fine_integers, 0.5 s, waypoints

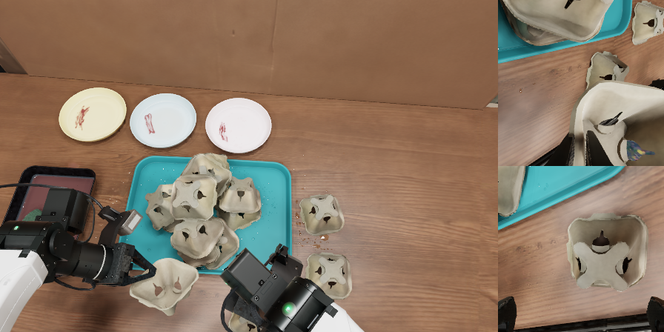R 143 -65 128, 13 18 -98, -34 -91 -21, 85. L 181 143 159, 4 -70 -71, -6 -72 70, 8. Camera 51 -42 847, 47 2 -88, 7 -100 2
14256,-6548,12754,-28888,5340,-1477,8502,18093,14261,15857,23667,-528,804,787

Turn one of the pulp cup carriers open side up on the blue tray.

13348,-6490,8930,-31108,4612,72,8612,17662,16216,14111,23400,-5126,3510,0
